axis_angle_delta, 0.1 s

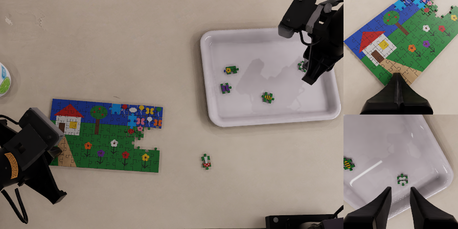R 341 -330 52, -1 0 -100, 86 -51 0, 28. L 150 136 15, 33 -41 -85, -74 -67 3, 0. Camera -6 4 836, 28 -9 -96, 2 -100 9

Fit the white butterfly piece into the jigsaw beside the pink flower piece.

right position: 0.2 -0.1 -1.2; rotation: -0.01 -0.02 1.00 3.1; gripper: 2.8
left position: -0.4 0.4 -0.4; rotation: 0.73 0.68 0.08 1.5
